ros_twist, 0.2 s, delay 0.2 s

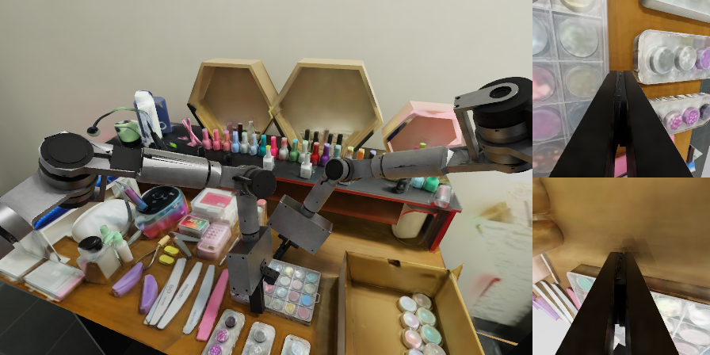R 595 -34 25, -2 41 -91, -38 -84 -37, 0. L 447 21 30, -36 -8 -93, -89 32 31, 0. Base. Camera 120 2 580, 84 0 -54, -1 -100 0

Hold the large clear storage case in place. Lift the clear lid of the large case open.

right_twist: {linear: {x: 0.000, y: 0.000, z: 0.000}, angular: {x: 0.00, y: 0.00, z: 0.00}}
right_gripper: {position: 0.000}
left_twist: {linear: {x: 0.016, y: -0.011, z: 0.083}, angular: {x: -0.11, y: -0.26, z: 0.03}}
left_gripper: {position: 0.000}
cmd_vel: {linear: {x: 0.000, y: 0.000}, angular: {z: 0.00}}
